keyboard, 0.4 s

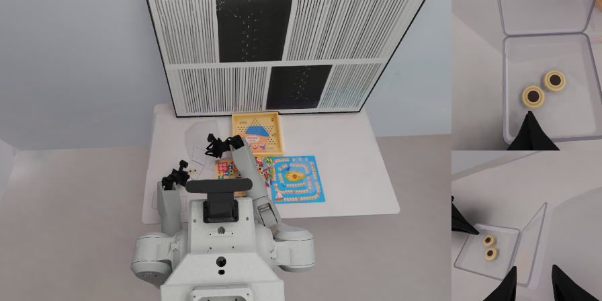R -127 1319 671, -83 56 6, 21 20 96, 33. L -252 1395 564, 34 74 58, 87 -1 -50, 0. Camera 1420, -1 89 46, 100 2 0

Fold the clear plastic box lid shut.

R> d1 L> r2 w2
